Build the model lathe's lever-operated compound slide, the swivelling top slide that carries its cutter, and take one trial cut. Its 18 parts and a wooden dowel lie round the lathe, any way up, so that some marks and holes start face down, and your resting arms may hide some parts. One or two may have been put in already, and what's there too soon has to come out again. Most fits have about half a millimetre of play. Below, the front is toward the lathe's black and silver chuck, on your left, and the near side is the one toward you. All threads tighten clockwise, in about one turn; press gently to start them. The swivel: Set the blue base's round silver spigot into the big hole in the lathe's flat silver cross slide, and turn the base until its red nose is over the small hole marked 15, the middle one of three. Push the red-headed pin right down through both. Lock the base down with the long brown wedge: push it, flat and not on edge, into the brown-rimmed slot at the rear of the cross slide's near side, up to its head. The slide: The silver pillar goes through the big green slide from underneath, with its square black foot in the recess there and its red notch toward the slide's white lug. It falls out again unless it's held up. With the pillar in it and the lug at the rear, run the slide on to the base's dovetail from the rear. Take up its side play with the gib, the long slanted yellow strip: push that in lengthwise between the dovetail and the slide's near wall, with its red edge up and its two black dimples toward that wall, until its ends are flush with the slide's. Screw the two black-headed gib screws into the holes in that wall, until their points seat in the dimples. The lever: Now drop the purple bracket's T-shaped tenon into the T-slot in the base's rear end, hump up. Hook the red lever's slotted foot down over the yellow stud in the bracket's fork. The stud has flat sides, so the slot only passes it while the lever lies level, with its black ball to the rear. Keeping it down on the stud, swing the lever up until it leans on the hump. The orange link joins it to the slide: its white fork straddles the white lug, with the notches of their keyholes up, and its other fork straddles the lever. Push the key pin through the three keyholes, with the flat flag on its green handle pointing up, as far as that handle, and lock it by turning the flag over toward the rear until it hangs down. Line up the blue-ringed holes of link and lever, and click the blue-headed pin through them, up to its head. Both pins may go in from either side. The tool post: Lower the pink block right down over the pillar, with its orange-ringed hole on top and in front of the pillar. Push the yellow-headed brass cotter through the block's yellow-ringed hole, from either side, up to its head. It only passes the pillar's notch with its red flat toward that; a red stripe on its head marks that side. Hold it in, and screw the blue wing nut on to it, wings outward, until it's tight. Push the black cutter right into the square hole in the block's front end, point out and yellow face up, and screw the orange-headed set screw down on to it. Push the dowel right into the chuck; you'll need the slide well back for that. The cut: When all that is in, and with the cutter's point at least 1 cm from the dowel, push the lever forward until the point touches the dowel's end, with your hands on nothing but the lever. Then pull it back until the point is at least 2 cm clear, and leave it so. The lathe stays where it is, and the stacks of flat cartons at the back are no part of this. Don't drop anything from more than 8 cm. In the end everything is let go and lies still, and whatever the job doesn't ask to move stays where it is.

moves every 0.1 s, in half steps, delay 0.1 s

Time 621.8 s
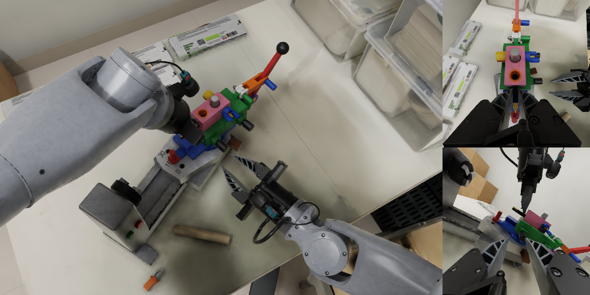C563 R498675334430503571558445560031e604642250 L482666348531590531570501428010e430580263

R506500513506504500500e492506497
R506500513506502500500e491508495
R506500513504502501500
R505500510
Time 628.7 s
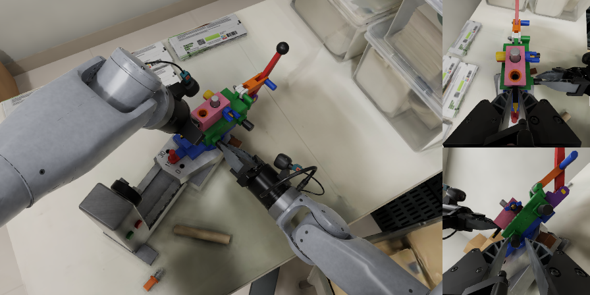C563 R497675343432500573548575545029e591650242 L482666348531590531570501428010e430580263

R507500486512498485500
R503500491507498492500
R503500491506500494500
R504500489509500493500
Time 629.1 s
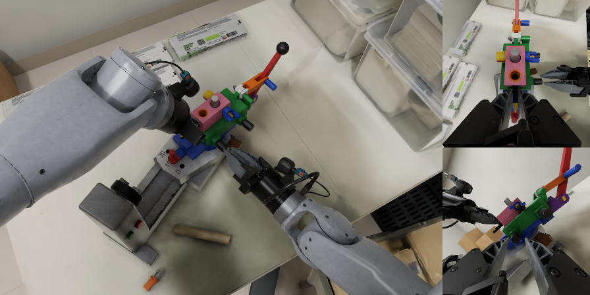C563 R499675341432500573554567550029e594649241 L482666348531590531570501428010e430580263

R505500487510498491500
R504500489510498489500
R503500491507498492500
R500500494
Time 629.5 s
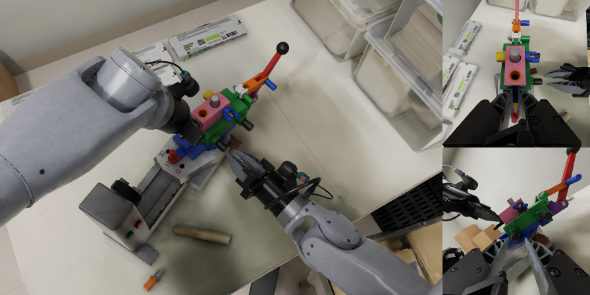C563 R500675339432500573558560555029e595648241 L482666348531590531570501428010e430580263

R498498495
R497498497
R497500497
hold
R497498497
R497498497
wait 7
R512500508512500489500
R523500519521500478500
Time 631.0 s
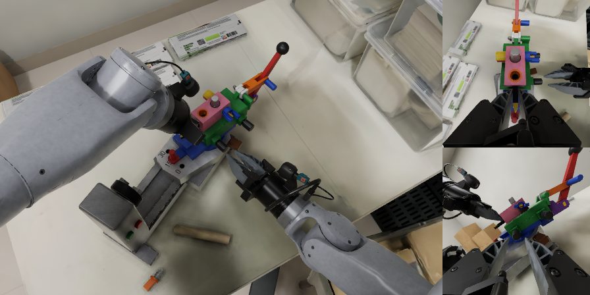C563 R500675338431500572559557557029e596647241 L482666348531590531570501428010e430580263

R533504526522502474500
R534500529524502474500
R533502528524502474500
R534502529524500474500
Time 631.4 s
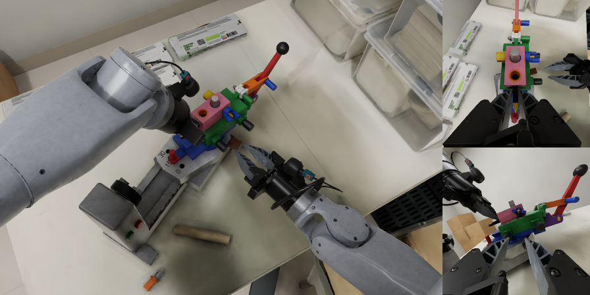C563 R506675342431500572568536564029e600645244 L482666348531590531570501428010e430580263

R531500528523500476500
R527500526520502479500
R522500521514502484500
R514500513507502492500
